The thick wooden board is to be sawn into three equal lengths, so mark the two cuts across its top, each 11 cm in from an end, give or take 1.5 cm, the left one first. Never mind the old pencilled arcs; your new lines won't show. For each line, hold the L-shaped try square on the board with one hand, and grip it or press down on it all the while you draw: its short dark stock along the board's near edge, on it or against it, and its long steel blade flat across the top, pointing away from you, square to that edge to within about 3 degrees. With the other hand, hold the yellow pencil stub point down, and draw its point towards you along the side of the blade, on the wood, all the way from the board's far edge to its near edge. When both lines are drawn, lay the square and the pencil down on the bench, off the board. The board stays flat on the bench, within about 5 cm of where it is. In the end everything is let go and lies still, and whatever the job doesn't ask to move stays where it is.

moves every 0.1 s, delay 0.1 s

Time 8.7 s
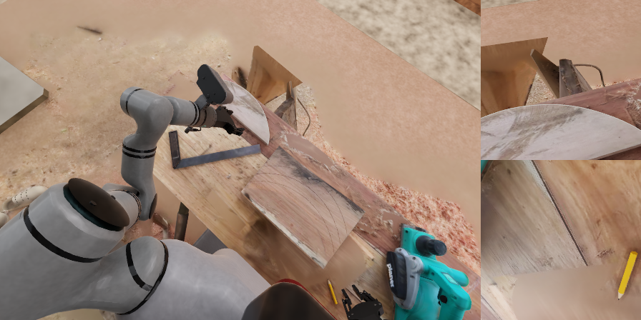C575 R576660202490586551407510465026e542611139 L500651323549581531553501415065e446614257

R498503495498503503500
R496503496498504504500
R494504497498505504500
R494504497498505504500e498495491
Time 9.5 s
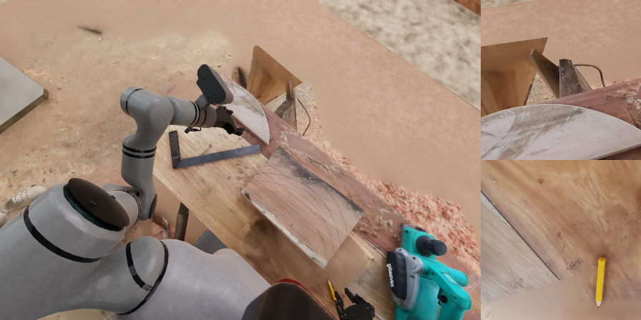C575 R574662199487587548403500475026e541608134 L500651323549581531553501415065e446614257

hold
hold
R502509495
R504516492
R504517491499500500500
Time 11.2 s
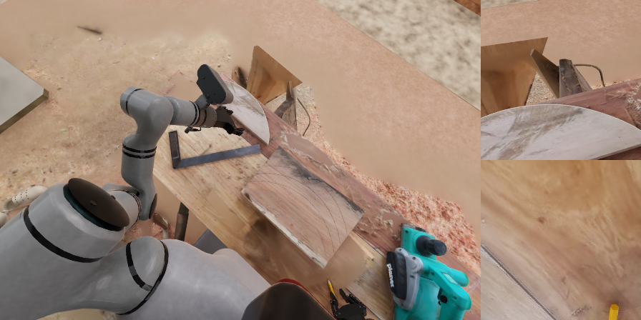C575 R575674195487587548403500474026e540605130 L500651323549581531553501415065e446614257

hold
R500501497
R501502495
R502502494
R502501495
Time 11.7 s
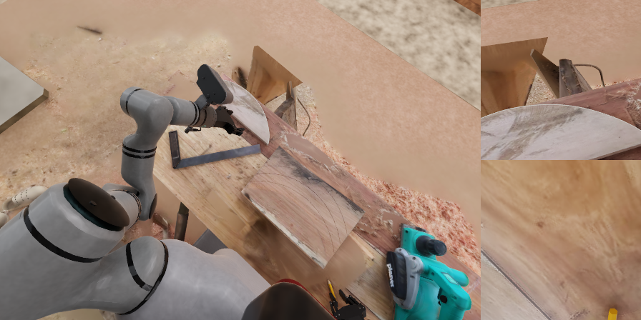C575 R576675194487587548403500474026e540605130 L500651323549581531553501415065e446614257

R501502497
R501503499
R501503500
R500503500
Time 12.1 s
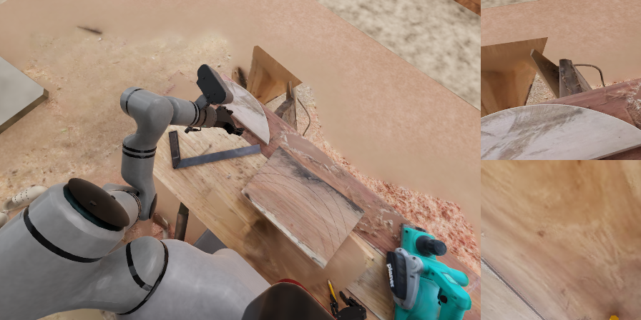C575 R576676193487587548403500474026e540605129 L500651323549581531553501415065e446614257

R500503500e502498497
R500504500e503498496
R501504499
R500503499
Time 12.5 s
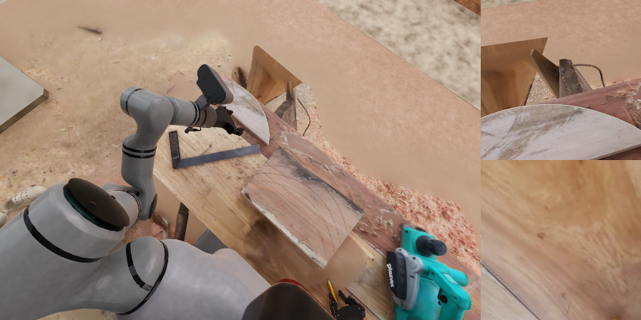C575 R576677193487587548403500474026e540604129 L500651323549581531553501415065e446614257

R500503500
R500503500
R500503500
R500503500
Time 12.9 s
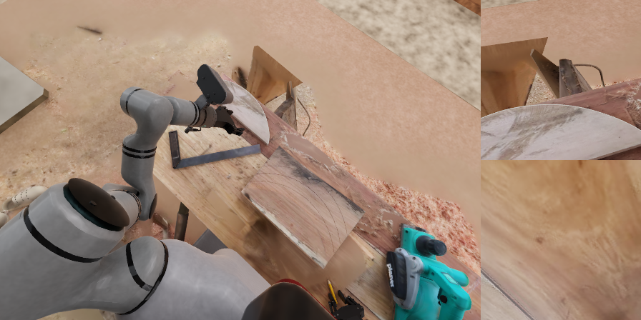C575 R576678193487587548403500474026e540604129 L500651323549581531553501415065e446614257

R500504501
R500500500
R500500500
hold
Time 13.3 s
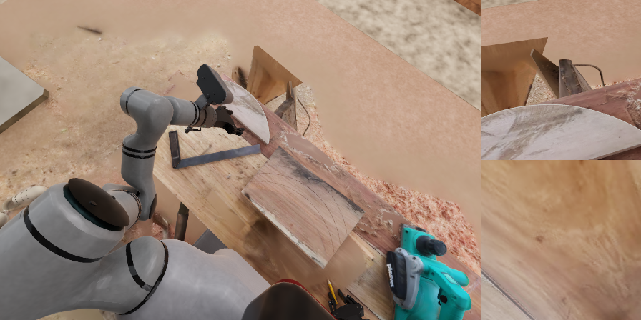C575 R576678193487587548403500474025e540604129 L500651323549581531553501415065e446614257

hold
R500501500500500500486
R500501501500500500486
R500502501500500500491
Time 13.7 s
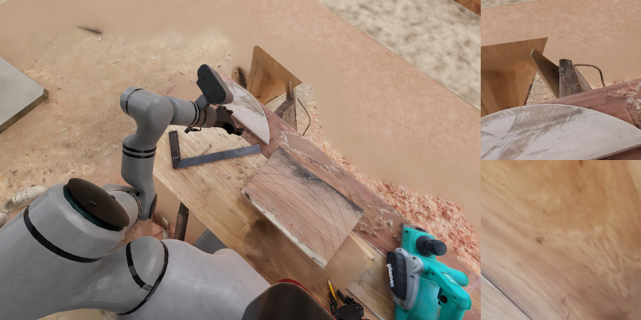C575 R576679193487587548403500474013e540604129 L500651323549581531553501415065e446614257

R500502502
R500501502501500500488
R500501502501500500488
R500500501500500500494
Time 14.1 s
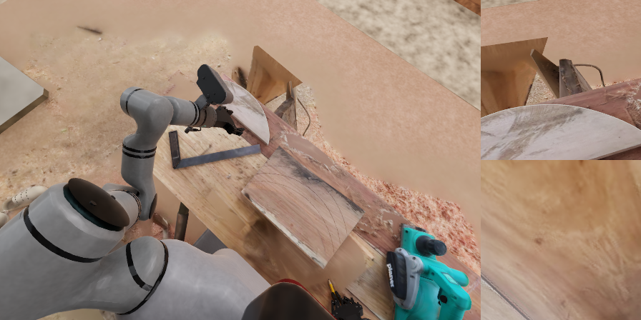C575 R576679193487586549403500474006e540604129 L500651323549581531553501415065e446614257

R500500501500500500494
R500477501500500500494
R500454501
R501468499
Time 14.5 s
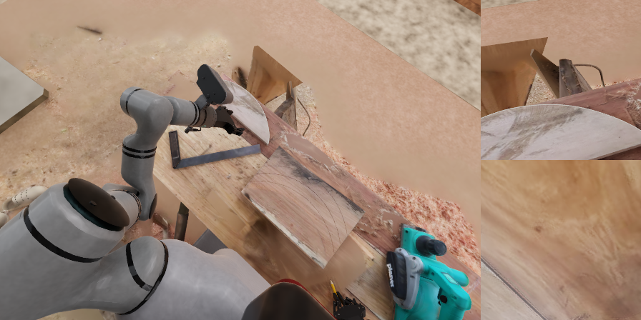C575 R576670194487586549403500475006e541604128 L500651323549581531553501415065e446614257

R500493497
hold
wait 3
R497488516
R494477532
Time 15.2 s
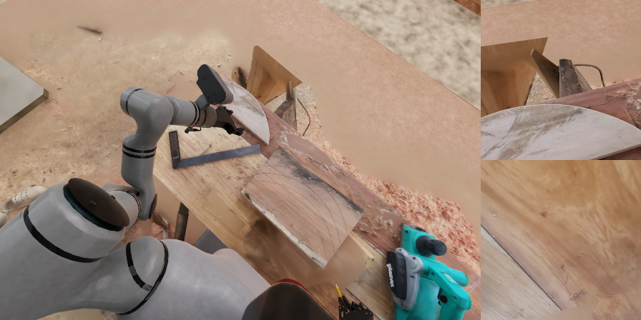C575 R575666195487587548403499476006e544603128 L500651323549581531553501415065e446614257

R492475540502495498494
R493478537502493496494
R494480535503491496494
R495482534504490495494
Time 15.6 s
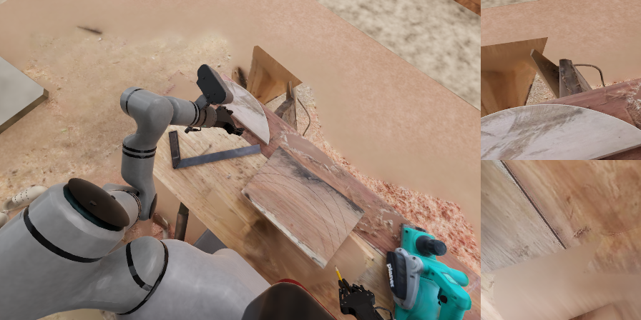C575 R572657211486586549405503468006e552607133 L500651323549581531553501415065e446614257

R497489521502494497494
R497490521503491496494
R496488526505486494494
R496487531507484492494
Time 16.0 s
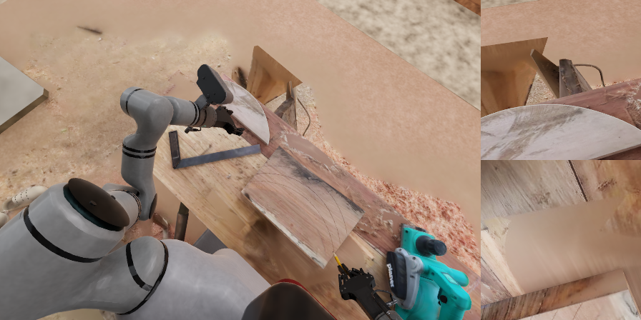C575 R571652220484584552411511455006e560608139 L500651323549581531553501415065e446614257

R497488530507484492494
R498489528506485492494
R498490528506485492494e514502520
R498492527507485492494e511502519
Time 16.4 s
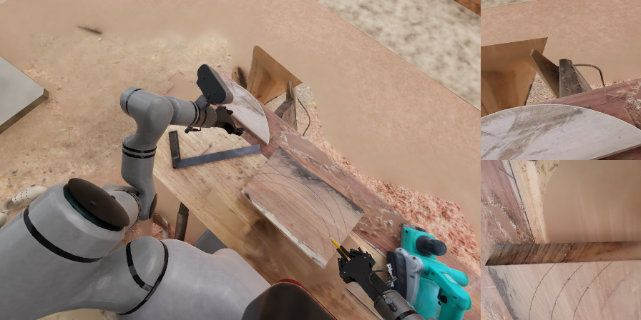C575 R570648232482581555426526437006e567609146 L500651323549581531553501415065e446614257

R497492526507486492494
R497493524507486492494
R498493524507485492494
R498495522507486492494
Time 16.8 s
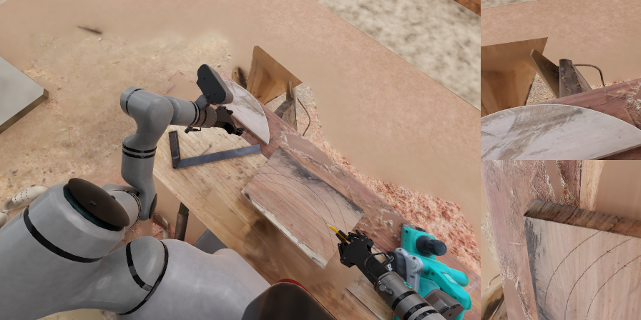C575 R569645242479578559445540427006e571609151 L500651323549581531553501415065e446614257

R499495521507486491494
R499496520507486491494
R499495520507486491494
R499496518507487492494
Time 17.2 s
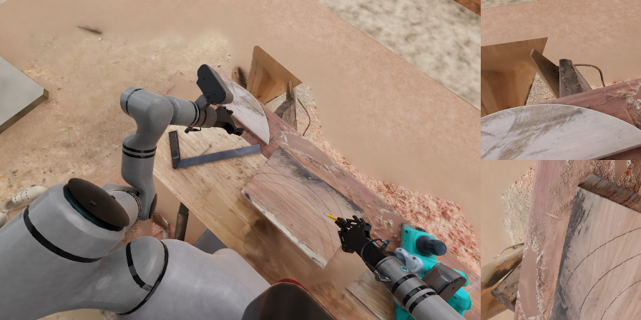C575 R569644250477575562468554422006e575608155 L500651323549581531553501415065e446614257

R500497517508487491494
R500498516508487491494
R499497515507487491494
R500497514507487491494
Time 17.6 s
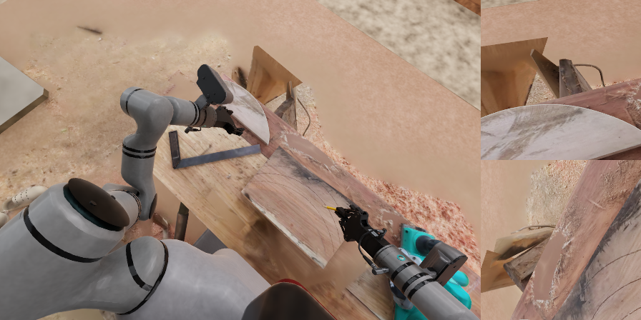C575 R569643256474572565492565425006e577607157 L500651323549581531553501415065e446614257

R500498514508487491495
R501499513508488491495
R500498513508488491495
R500498512508488490495
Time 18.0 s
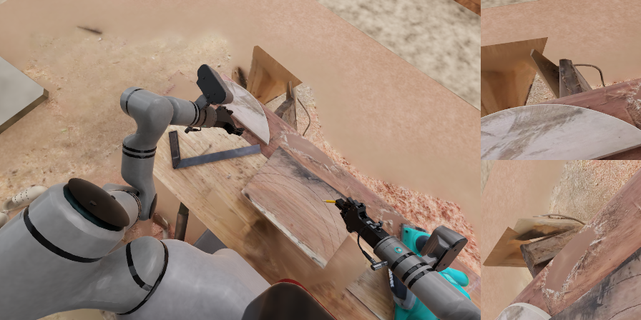C575 R569643261472568568516573434006e579606159 L500651323549581531553501415065e446614257

R500498511508488490494
R501498510508488490495
R501499509509488490495e499501504
R501499508509489490495e498502503
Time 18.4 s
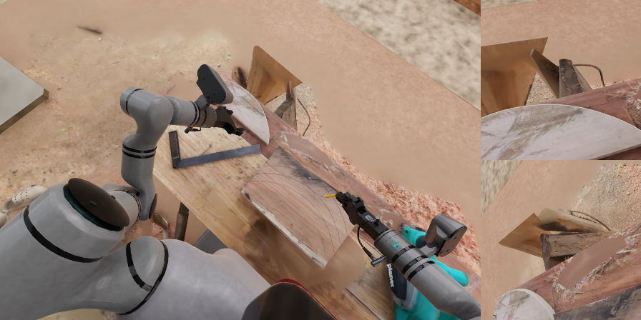C575 R570642265469564570540576448006e580605160 L500651323549581531553501415065e446614257

R500498509508490492495
R500499508508489491495
R500499507509489490495
R500499506509490490495
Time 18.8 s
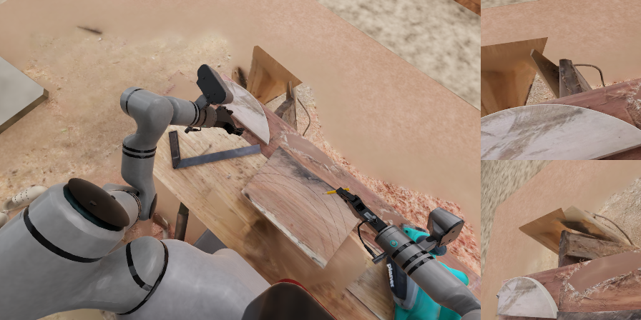C575 R570642268467560573559574466006e580605160 L500651323549581531553501415065e446614257

R501500506509490490495
R501500505509490490495
R501499504509490490495
R500499504509490490495
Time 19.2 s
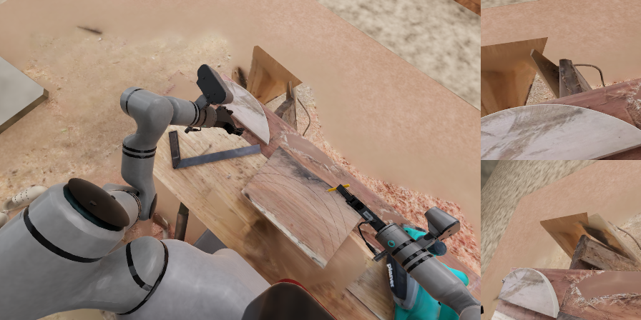C575 R571642270464555575574566487006e580605160 L500651323549581531553501415065e446614257

R501499504509491489495
R501498505509491489495
R500499504509491490495
R500499504510491490495
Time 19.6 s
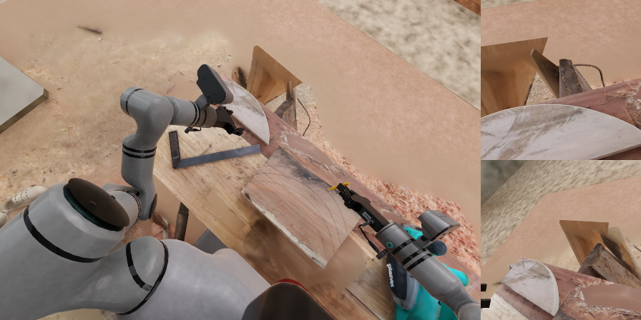C575 R572642271463552577585552507006e580605161 L500651323549581531553501415065e446614257

R500498504510491490495
R500498503510492490495
R499498503510492489495
R499499502510492489495
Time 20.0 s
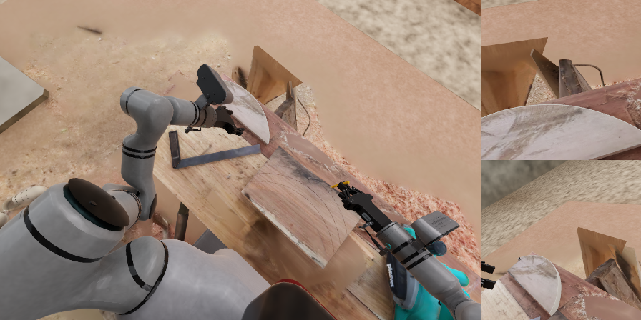C575 R572641272460547579591534526006e579606161 L500651323549581531553501415065e446614257

R500500501510492489495
R500500500509492490495
R499500500509493490495
R499499501510493489495
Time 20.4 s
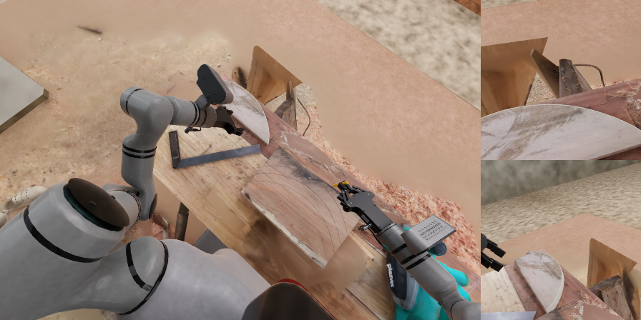C575 R572641273459542581591512540006e578607162 L500651323549581531553501415065e446614257

R498499501510492489495
R498500500506496495495
R498499501
R498499501
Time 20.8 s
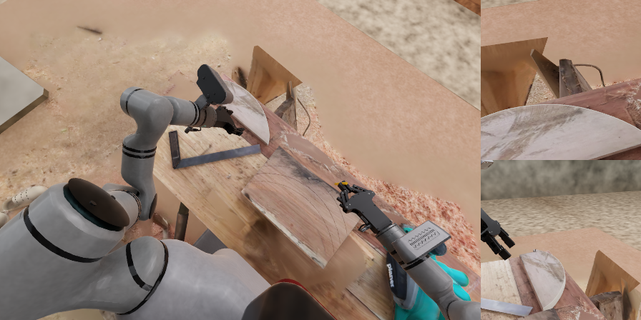C575 R572641273457539582588499547006e577607162 L500651323549581531553501415065e446614257

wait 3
L499500500e500500500
L498502500501502502500e499500501
L495504500502505504500e498499502
L492506500502507505500e497499503
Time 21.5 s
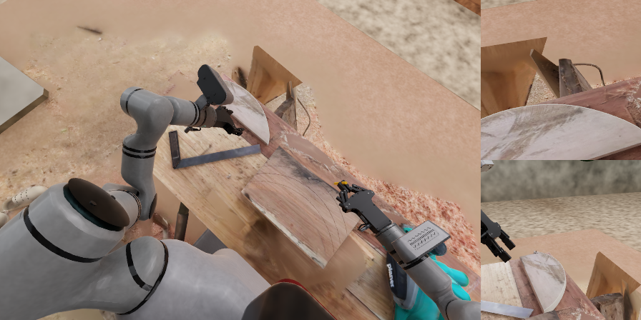C575 R572641273457539582588500547006e577608162 L500652323548582531549503413065e446614257

L489507500503509506500e496498504
L487507500504511508500e495498504
L484508500504512509500e494497505
L482509500504515510500e494497506
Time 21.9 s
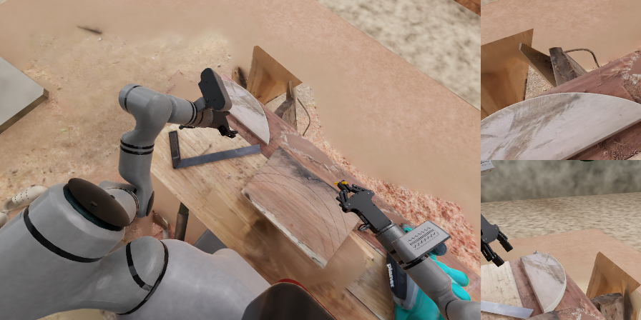C575 R572641273457539582588500547006e577608162 L495655323544585528534513407065e444613259

L480510500504516511500e493496507
L479509501505517511500e492496507
L477510500505519512500e492496506
L475510499504520512500e492495507
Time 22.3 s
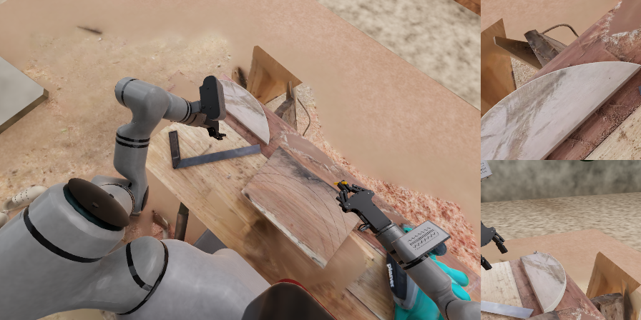C575 R572641273457539582588500547006e577608162 L486659323537590524504524403065e441612261

L474509499503521512500e492495508
L473508499503521512500e491494508
L473507500503521512500e491494508
L472507499502522512500e491494508
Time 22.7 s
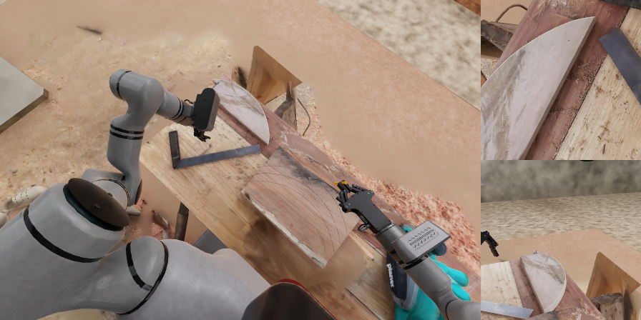C575 R572641273457539582588500547006e577608162 L476662322527594518468527409065e438610264

L471506498501523512500e492494508
L472504498501523511500e492493508
L473503498500522510500e492493507
L473502498500521509500e492493507
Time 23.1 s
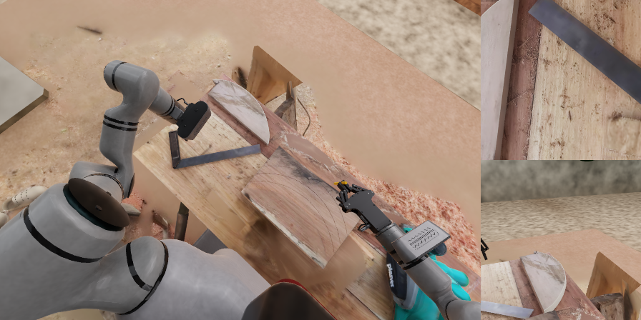C575 R572641273457539582588500547006e577608162 L464665321517598512435520427065e435607268

L473501498499521509500e492493506
L474501497498520508500e493493507
L476500498498519507500e493494506
L478499498498517506500e494494505
